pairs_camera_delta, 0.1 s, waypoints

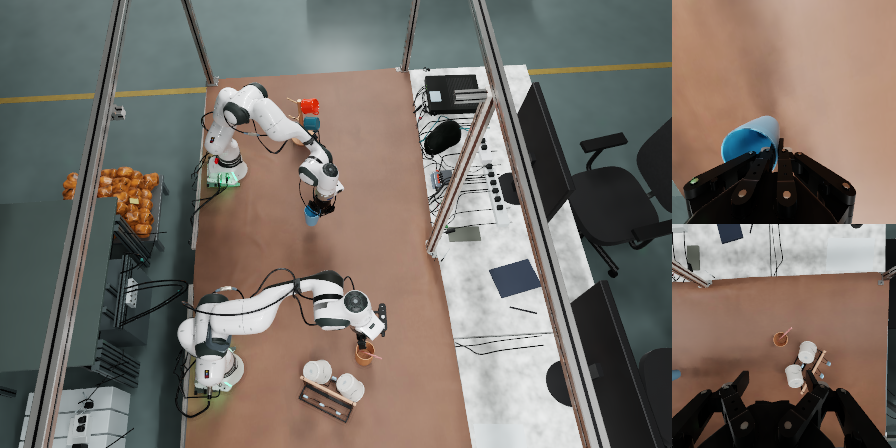R 94 387 1802, 11 44 89, 5 90 -44, 89. L -78 -45 2417, -14 52 84, 97 23 2, 6. Camera 2271, 0 -46 -89

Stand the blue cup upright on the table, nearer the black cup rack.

L: position x=+2 y=+68 z=-20 rotation rx=+1.2 ry=+0.6 rz=-0.3 grip=-6
